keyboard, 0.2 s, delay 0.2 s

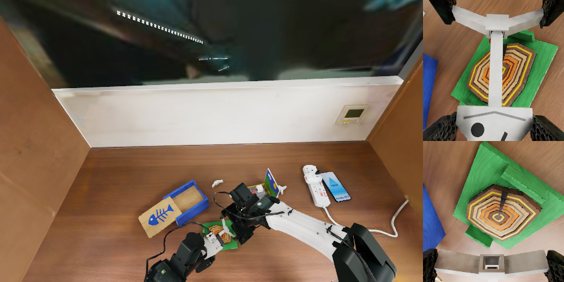R 45 782 296, -43 90 9, 54 34 -77, 77. L -36 789 242, 42 69 59, 54 34 -77, 51. Camera 882, -2 72 69, 100 3 0

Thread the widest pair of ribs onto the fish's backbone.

R> d1 f1 x11 L> x10
